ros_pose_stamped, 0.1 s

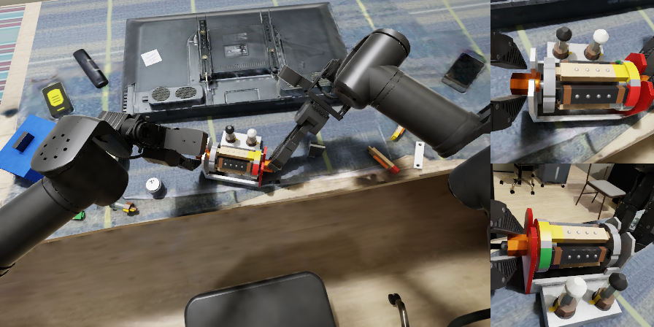R 431 -88 63, -44 64 -63, 66 -25 -71, 29. L 493 100 68, 25 -35 -90, -87 33 -37, 35. Camera 184 30 691, 38 -7 -92, -17 -98 0
right_pose: {position: {x: 0.4311, y: -0.0883, z: 0.0635}, orientation: {x: -0.789, y: -0.439, z: 0.039, w: 0.428}}
right_gripper: {position: 0.0288}
left_pose: {position: {x: 0.4932, y: 0.1001, z: 0.0679}, orientation: {x: -0.534, y: 0.815, z: -0.223, w: 0.008}}
left_gripper: {position: 0.0351}

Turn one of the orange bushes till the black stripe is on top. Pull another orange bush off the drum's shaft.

right_pose: {position: {x: 0.4314, y: -0.0881, z: 0.0634}, orientation: {x: -0.789, y: -0.438, z: 0.038, w: 0.428}}
right_gripper: {position: 0.0000}
left_pose: {position: {x: 0.4930, y: 0.0989, z: 0.0667}, orientation: {x: -0.534, y: 0.815, z: -0.223, w: 0.008}}
left_gripper: {position: 0.0000}
